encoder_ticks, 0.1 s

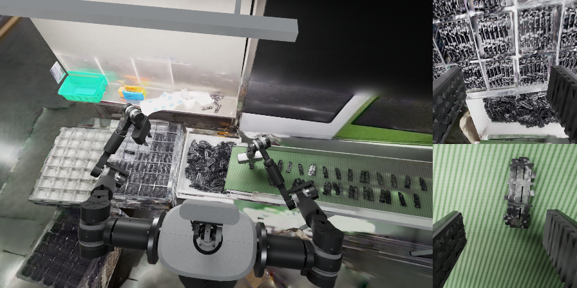R joints -53 85 56 -93 14 114 21, 525 -185 300, 20 -10 -98, 22 -97 14, 50. L joints -128 -69 118 -97 -46 118 -122, 553 431 383, -4 -12 -99, 100 -9 -3, 55. Camera -97 -20 1582, 49 3 -87, 11 -99 2
1443,3018,2685,995,2207,3342,2283,50,595,1261,3388,946,1525,3389,661,55

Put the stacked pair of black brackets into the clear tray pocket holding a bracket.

1437,3015,2682,996,2201,3337,2286,49,595,1261,3388,946,1525,3389,661,55
